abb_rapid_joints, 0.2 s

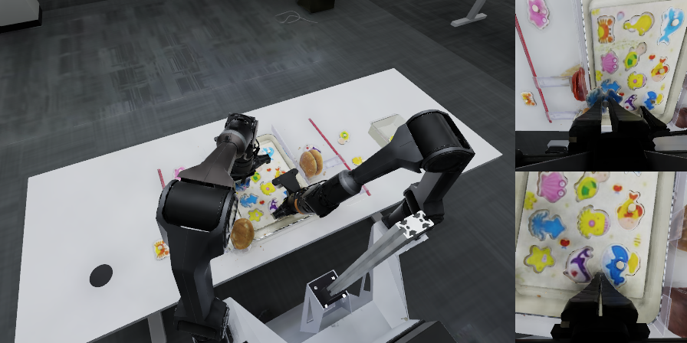R joints 68 108 -45 -49 28 102, 199 -31 24, 35 3 -93, 12 -99 1, 0. L joints -37 103 -76 3 65 -38, 292 87 122, 6 5 -100, -5 -100 -5, 11. Camera -97 217 748, 52 -24 -82, -43 -90 0
T_ROB_R: MoveAbsJ [68.3,107.7,-45.2,-48.6,28.5,102.5], vmax, fine, tool0;
T_ROB_R: g_MoveTo 0.0;
T_ROB_L: MoveAbsJ [-36.8,102.7,-76.4,2.7,64.7,-38.4], vmax, fine, tool0;
T_ROB_L: g_MoveTo 10.7;

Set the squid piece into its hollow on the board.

T_ROB_R: MoveAbsJ [68.0,108.3,-45.6,-46.8,28.4,100.8], vmax, fine, tool0;
T_ROB_L: MoveAbsJ [-40.7,110.6,-78.3,3.7,63.9,-34.5], vmax, fine, tool0;
T_ROB_L: g_MoveTo 0.0;
